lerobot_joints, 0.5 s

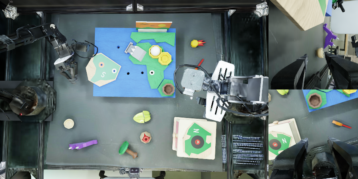R joints -8 -25 12 0 90 9, 29 -208 291, 3 20 -98, 96 -27 -2, 33. L joints 61 13 39 -44 88 67, 87 255 85, -83 -34 -45, -46 -6 89, 28. Camera 6 -14 861, 5 2 -100, 0 -100 -2
{"right_j1.pos": -7.8, "right_j2.pos": -25.3, "right_j3.pos": 12.4, "right_j4.pos": 0.5, "right_j5.pos": 89.8, "right_j6.pos": 8.8, "right_grip.pos": 57, "left_j1.pos": 60.9, "left_j2.pos": 12.9, "left_j3.pos": 39.5, "left_j4.pos": -43.7, "left_j5.pos": 87.9, "left_j6.pos": 67.3, "left_grip.pos": 48}

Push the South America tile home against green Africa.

{"right_j1.pos": -7.8, "right_j2.pos": -25.3, "right_j3.pos": 12.4, "right_j4.pos": 0.5, "right_j5.pos": 89.8, "right_j6.pos": 8.8, "right_grip.pos": 57, "left_j1.pos": 49.4, "left_j2.pos": 8.9, "left_j3.pos": 31.8, "left_j4.pos": -30.8, "left_j5.pos": 84.2, "left_j6.pos": 62.1, "left_grip.pos": 60}
